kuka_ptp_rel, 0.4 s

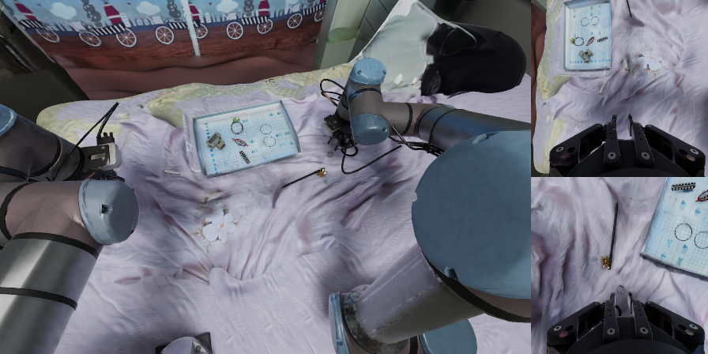R joints 75 -72 113 -131 -91 53, 541 -295 92, 0 -2 -100, 92 39 -1, 28. L joints 79 -102 119 -115 -89 -101, 440 341 269, 14 0 -99, -99 -3 -14, 24. Camera 162 36 785, 40 -9 -91, -21 -98 0

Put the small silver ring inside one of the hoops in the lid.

R: PTP_REL {A1 0.07, A2 -0.01, A3 -0.07, A4 0.06, A5 0.00, A6 0.07}
R: GRIP(28.1)
L: GRIP(23.7)
